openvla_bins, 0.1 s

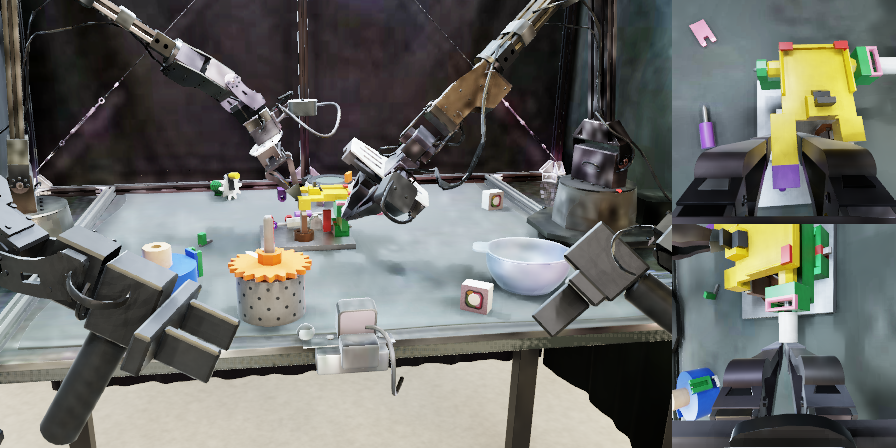R 25 -22 1030, -62 63 47, 78 56 28, 0. L -70 -55 1148, 55 80 26, 8 26 -96, 16. Camera 369, 0 -95 -30

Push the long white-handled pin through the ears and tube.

128 128 128 128 128 128 0 128 128 128 128 128 128 0
